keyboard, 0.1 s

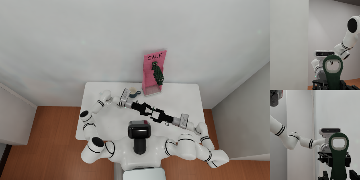R 114 1045 347, -95 -5 32, 32 0 95, 51. L 95 1017 356, 94 0 -35, -35 -3 -94, 29. Camera 1411, -1 89 46, 100 1 0

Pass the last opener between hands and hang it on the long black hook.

L> x29
